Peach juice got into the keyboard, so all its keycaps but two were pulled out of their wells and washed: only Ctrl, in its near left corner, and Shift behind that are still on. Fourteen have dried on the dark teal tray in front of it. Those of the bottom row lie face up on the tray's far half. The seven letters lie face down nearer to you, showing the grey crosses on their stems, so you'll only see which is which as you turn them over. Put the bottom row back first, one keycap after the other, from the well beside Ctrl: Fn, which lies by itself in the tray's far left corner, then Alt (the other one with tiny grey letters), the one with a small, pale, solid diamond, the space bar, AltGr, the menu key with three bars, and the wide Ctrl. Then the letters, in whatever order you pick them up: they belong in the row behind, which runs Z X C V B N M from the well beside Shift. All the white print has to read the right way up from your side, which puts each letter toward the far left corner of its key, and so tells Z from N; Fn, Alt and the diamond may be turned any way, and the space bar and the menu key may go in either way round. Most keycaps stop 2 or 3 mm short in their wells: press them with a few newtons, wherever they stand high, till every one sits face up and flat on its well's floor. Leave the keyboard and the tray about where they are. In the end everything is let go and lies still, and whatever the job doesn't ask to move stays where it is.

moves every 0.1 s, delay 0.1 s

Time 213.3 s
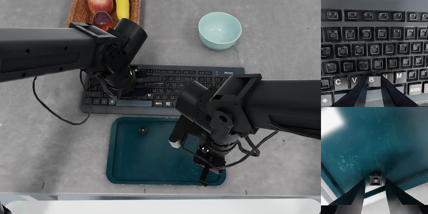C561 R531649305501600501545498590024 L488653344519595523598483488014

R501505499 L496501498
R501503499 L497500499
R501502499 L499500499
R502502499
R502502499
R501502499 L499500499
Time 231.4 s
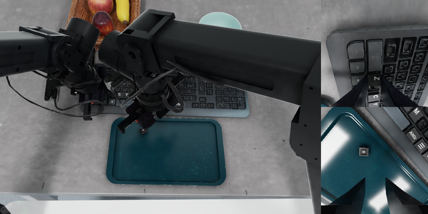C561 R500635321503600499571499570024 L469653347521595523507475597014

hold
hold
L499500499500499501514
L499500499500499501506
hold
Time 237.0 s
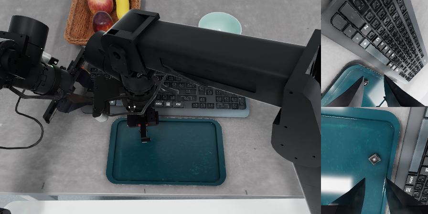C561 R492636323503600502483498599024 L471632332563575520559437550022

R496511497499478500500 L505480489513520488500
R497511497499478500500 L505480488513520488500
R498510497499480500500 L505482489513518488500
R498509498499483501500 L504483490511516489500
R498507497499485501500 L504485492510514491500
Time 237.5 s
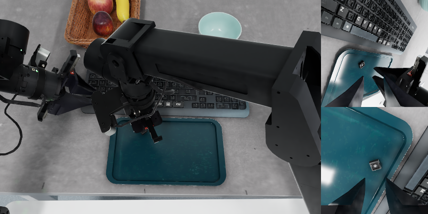C561 R491640322502600503456498590024 L472626326577562512558423526022

R499505497499491500500 L504488496507509494500
R499505497499491500500 L504488497508509494500
R499506497499489500500 L503487497509510492500
R499506497498486500500 L503487495509512491500
R499505496498490500500 L503488497508509493500
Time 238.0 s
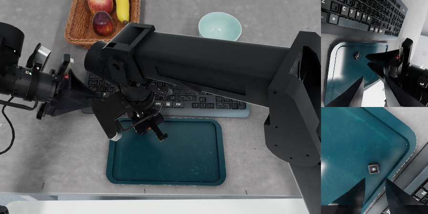C561 R490642322501600503442498582024 L472624324583555506554417512022

R500505496498487500500 L503489497510512491500
R500505496499483500500 L503488498512515488500
R500504496498487500500 L503490498509512490500
R499502497498494501500 L504490499506506494500
R499501497498498501500 L503491501505502497500
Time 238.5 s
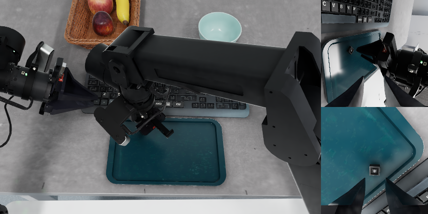C561 R490643322501600503431499572024 L473622322588548498548412499022

R499501496 L503492502504501497500
R499501496 L503492502504501497500
R499501496 L503493502503501497500
R500501496 L502494501503501498500
R500501497 L501496501
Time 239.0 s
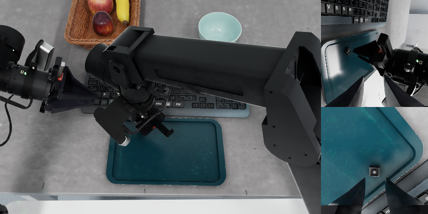C561 R489643321500600502430499572024 L473621322589546498546411496022

L501498500
hold
hold
R500506501500501500500
R500511501500503500500
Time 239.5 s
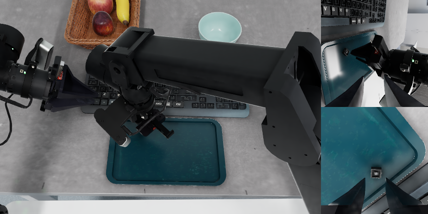C561 R489644321500600501430499572024 L473620322589546499546411495022

R500512501500504500500
R501511501500504500500
R501510502500504500500
R500509502500504500500
R500509501
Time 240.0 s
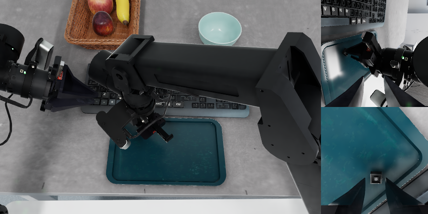C561 R490648322500600501433499574024 L473620322589546499546411495022

R500509500
R500507500
R500504500
R500503500
R501502500
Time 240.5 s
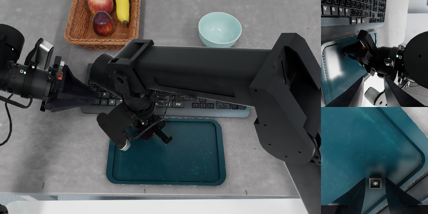C561 R490650322500600501434499575024 L473620322589546499546411495022

R501502500
hold
R500501500500500499494
R500501500500500500494
R500500500500500500488
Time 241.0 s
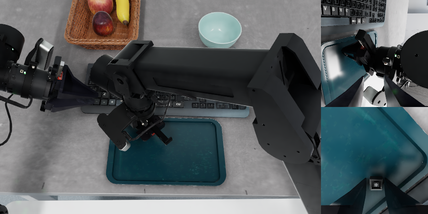C561 R490651321501600501434500575019 L473620322589546499546411495022

R499499501501500500490
R500499501501500500492
R500499501501500500495
R500499501501500500495
R500500501500500500504
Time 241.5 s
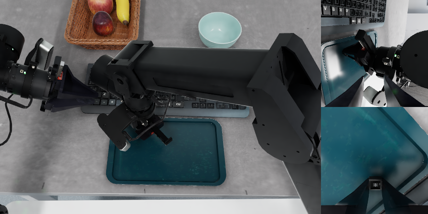C561 R490651321500600501435499576014 L473620322589546499546411495022

hold
hold
hold
R500496500500500502500 L502499498500500498506
R501493500499501504500 L505499496500500495506
R502488498496504510500 L507498495500500494500
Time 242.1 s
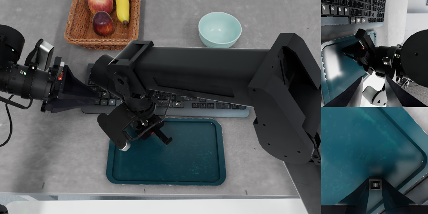C561 R490650322499600502435498576014 L474620321590544498544410495027

R503485496493506516500 L507498496500499494500
R503482494492506519500 L509497494500499495500
R503481493492506520500 L511497493500500495500
R503481492492506521500 L512497492500500494500
R503481492492507521500 L512497492500500494500
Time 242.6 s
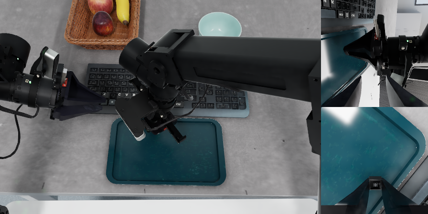C561 R495642320473596492445491583014 L479619317593536498535407495027

R503481491492507521500 L514496491500500494500
R504480491492506521500 L515496491500499494500
R505480491493506521500 L516495491500499494500
R505480491493506521500 L517495492501499495500
R504480491493506521500 L518495492501499495500
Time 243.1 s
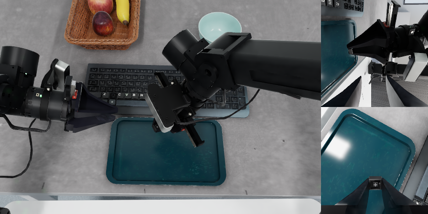C561 R500634316442580487461486591014 L487617310597526498526403496027

R504480491492506521500 L517495493501499494500
R505479490492506521500 L517495495501498494500
R506479490493506521500 L518494496501498495500
R505478490493506521500 L518494496501497495500
R505478491493506521500 L517494497502497495500
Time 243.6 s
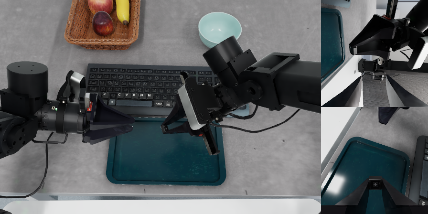C561 R505627313421560487475487596014 L495616305598518497518402496027

R505478491493506521500 L516495498502497494500
R506478491493506521500 L515494500502497494500
R504478491494506520500 L513494500502497494500
R503479492495505518500 L511494501502497495500
R502482494496503515500 L509495502502497496500
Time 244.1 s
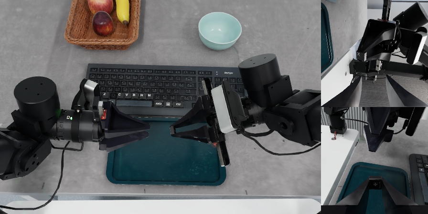C561 R509620308405531493490494599015 L502614302600509497509400497027

R500484495497503513500 L507496503502497496500
R498486495497503512500 L505498503501497496500
R497486496497503512500 L504497503502498496500
R498488497498502510500 L503496504502498496500
R496490497497504513500 L505497503502498496500
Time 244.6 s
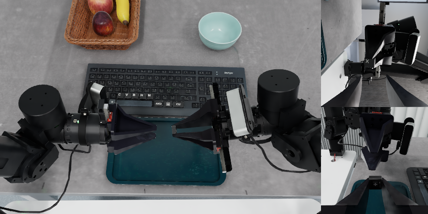C561 R509616307401517497497498600015 L504614302600505497505400496027

R494493498495505517500 L506497503501498495500
R496491500498505514500 L504497503501497496500
R499486501502503508500 L501496504502497497500
R500491500502501503500 L500497504502498498500
R500497500 L500498503
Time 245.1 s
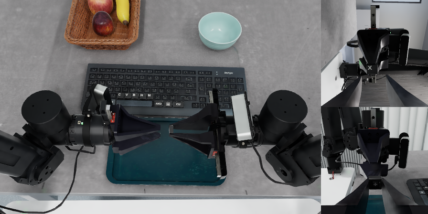C561 R507615306400502501501503600015 L506613302600501498501400496027

L500498502
L500498503
L500499503
hold
hold
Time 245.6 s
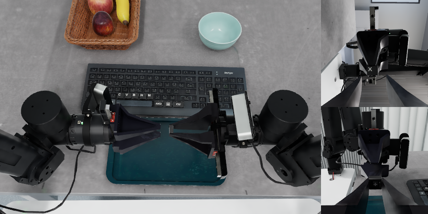C561 R507615306400502501501503600015 L506613302600500498500400495027

hold
hold
L504501501
L507501501
L508500501
L508500501
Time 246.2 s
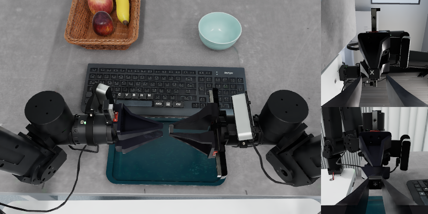C561 R507615306400502501501502600015 L507613303600500499500400495027

L507500501
L507500501
L507500501
L504500500
hold
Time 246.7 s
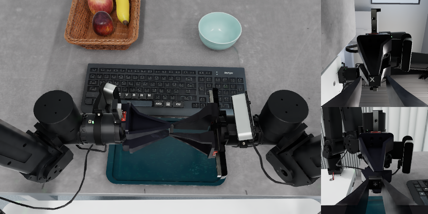C561 R507615306400502501501502600015 L510614303600500499500400495027

hold
hold
L500500500500500501494
L500500500500500501494
L500501500500500500488
L500500500500500500488
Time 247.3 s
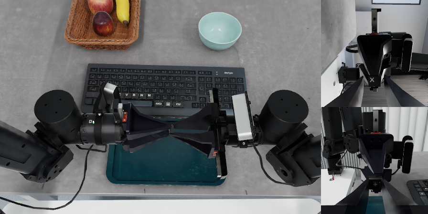C561 R507615306400502501501502600015 L510614303600501499501400496018

L500499500501500500490
L500500500500500500492
L500500500500500500495
L500500500500500500495
L500500500500500500504
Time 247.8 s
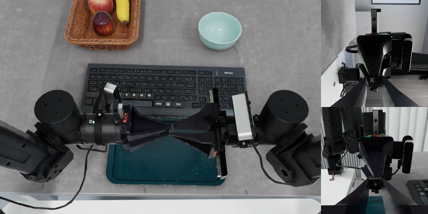C561 R507615306400502501501502600015 L510613303600500499500400495014

hold
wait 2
R500500500500500500514
R500501500500500500509
hold
hold
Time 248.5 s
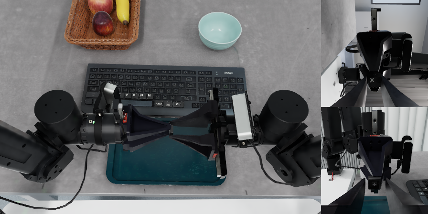C561 R507615306400502502502502600024 L510613303600500499500400495014

hold
hold
R503500500 L495501502
R506500500 L490502504
R508500499 L484505509501499506500
R508500499 L480508512502499511500
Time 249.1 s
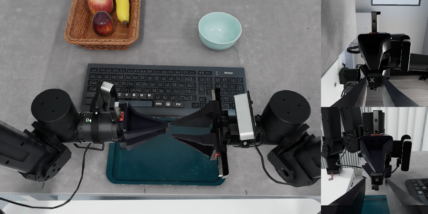C561 R509615307400502503503503600024 L506614306600504501504400494014

R510499500 L478515518502499517500
R513499500 L478520521502500521500
R515499500 L479522521502500523500
R515500501 L479523520502500523500
R516500501 L479523521502499523500
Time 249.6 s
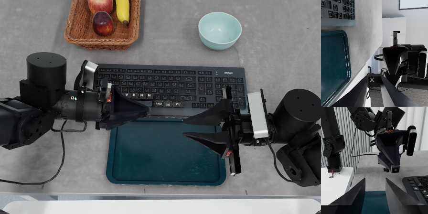C561 R515614308400502503503502600024 L498621317595532505532406490014

R517500502 L479522522503498523500
R517500502 L480522523503498522500
R518500502 L480521524503498522500
R518500502 L481520525503498522500
R517500503 L481520525504498522500
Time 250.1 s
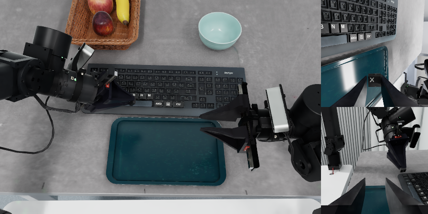C561 R524614311400501503503502600024 L488633331575565511566426487014

R515501503 L482521525504498522500
R514500503 L482522525503498522500
R508499502 L488514515501499514500
R506499501 L490513511501499513500
R507500502 L490513513501498513500
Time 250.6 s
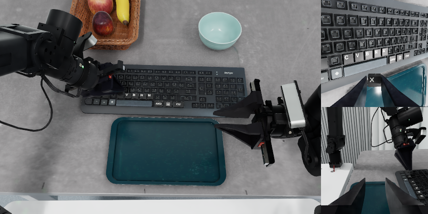C561 R529614312400501503503502600024 L481641339556581515583445486014

R508500503 L490514514502498513500
R505499501 L493509508501499508500
R503499500 L494508506501499508500
R503499501 L495508506501499509500
R503499501 L495509506501499510500
